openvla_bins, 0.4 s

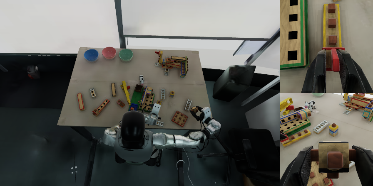R 369 113 1045, -53 -56 63, 84 -46 30, 53. L 123 135 1172, 24 -27 93, 94 31 -15, 15. Camera 1139, 2 -48 -88

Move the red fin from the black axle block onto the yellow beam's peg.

128 128 128 128 128 128 40 128 129 128 116 124 130 41
